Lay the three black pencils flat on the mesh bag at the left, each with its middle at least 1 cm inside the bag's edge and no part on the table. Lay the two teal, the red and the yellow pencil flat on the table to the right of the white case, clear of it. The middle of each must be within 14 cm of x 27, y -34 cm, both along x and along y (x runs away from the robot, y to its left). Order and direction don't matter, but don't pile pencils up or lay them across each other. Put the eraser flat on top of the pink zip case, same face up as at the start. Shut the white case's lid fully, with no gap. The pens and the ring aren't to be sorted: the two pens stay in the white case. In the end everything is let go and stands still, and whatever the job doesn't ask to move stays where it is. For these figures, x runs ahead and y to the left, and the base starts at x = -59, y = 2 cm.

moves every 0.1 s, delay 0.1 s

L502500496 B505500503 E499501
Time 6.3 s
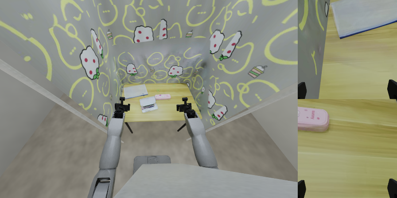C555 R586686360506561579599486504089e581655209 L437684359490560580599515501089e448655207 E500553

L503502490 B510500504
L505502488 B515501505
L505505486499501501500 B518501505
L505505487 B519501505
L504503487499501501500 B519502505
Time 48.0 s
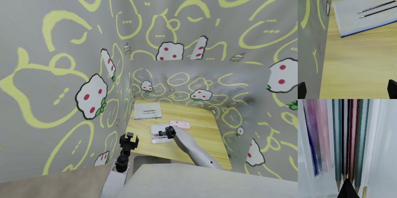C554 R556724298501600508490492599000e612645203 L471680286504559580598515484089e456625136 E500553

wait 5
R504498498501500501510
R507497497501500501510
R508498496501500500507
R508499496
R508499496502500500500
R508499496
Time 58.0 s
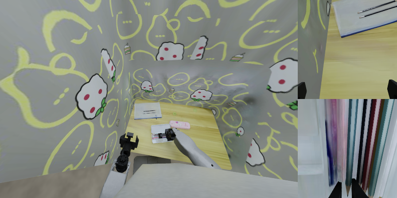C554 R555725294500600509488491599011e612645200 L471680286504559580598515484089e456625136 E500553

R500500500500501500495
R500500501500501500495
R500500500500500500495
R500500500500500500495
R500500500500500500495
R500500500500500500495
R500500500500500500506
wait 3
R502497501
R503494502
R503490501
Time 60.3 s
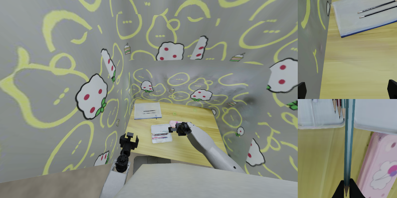C554 R580701302500599513495487599006e630637199 L471680286504559580598515484089e456625136 E500553

R560502517501504499500
R560503517501504499500
R560503519501503500500
R560504521501503500500
R560505523502504499500
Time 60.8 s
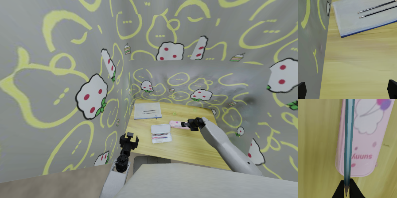C554 R610703313501599515502485599006e637632202 L471680286504559580598515484089e456625136 E500553

R558506526502504499500e504498515
R556506529502504500500
R554507532502504500500
R554508533502503500500
R553508534502503500500
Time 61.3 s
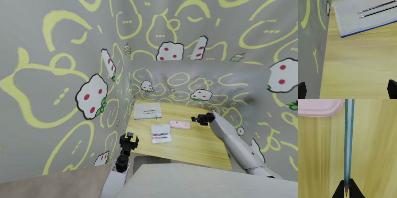C554 R635706326502598518507482598006e639630210 L471680286504559580598515484089e456625136 E500553

R555507535502504500500
R548509532502504500500
R540512528502503500500
R522521517
R509527509
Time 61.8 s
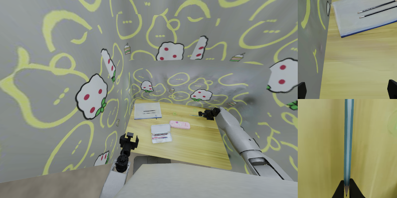C554 R661713342505597522513478597006e638630226 L471680286504559580598515484089e456625136 E500553

R498527501
R495522500
R498514501
R500508502
R500505502
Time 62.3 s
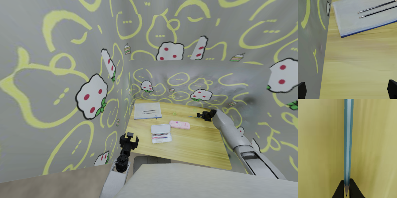C554 R660723342504598521513479597006e635631231 L471680286504559580598515484089e456625136 E500553

R500504501
R499503501
R498501501
hold
hold
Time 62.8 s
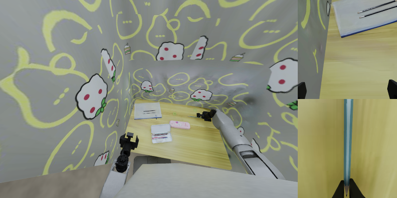C554 R661724342504598521513479597006e634631232 L471680286504559580598515484089e456625136 E500553

hold
R499500500500500500514
R500500500500500500506
hold
hold
hold
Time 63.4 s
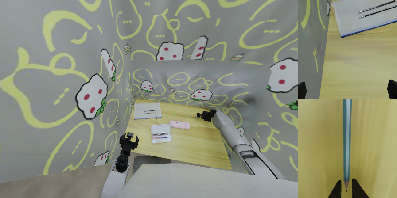C554 R661724342504598521513479597011e634631232 L471680286504559580598515484089e456625136 E500553

hold
hold
R500491501
R500482500
R498467499
R500457495
